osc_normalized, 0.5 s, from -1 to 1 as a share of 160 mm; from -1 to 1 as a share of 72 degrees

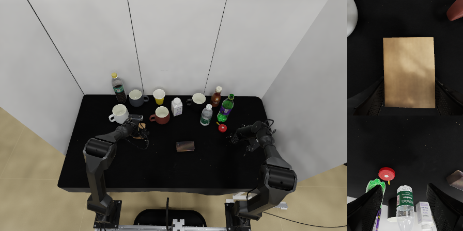R 359 -302 134, 30 27 -91, -63 77 2, 64. L 406 219 24, 32 -2 -95, -7 -100 0, 64. Camera -98 15 1064, 52 0 -85, 3 -100 2

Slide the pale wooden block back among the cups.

[0.000, 0.000, 0.000, 0.000, 0.000, 0.000, -0.28, 0.124, 0.017, 0.001, 0.001, 0.005, 0.064, -0.14]
